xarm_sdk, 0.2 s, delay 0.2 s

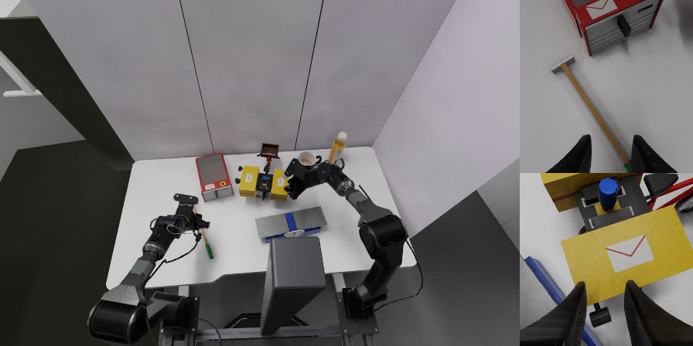R 397 -103 177, 28 50 -82, 87 -49 0, 28. L 277 249 174, 49 -11 -87, -24 -97 -1, 29. Camera -127 34 1072, 55 -3 -84, -5 -100 0
right.set_servo_cartesian([397.3, -102.6, 177.2, 180.0, -34.9, 60.7])
right.set_gripper_position(237)
left.set_servo_cartesian([276.9, 248.8, 174.1, -179.5, -30.1, -13.9])
left.set_gripper_position(244)

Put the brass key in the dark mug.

right.set_servo_cartesian([422.2, -64.0, 179.5, 180.6, -35.2, 70.4])
right.set_gripper_position(240)
left.set_servo_cartesian([244.0, 294.0, 176.4, -180.2, -30.8, -5.6])
left.set_gripper_position(249)
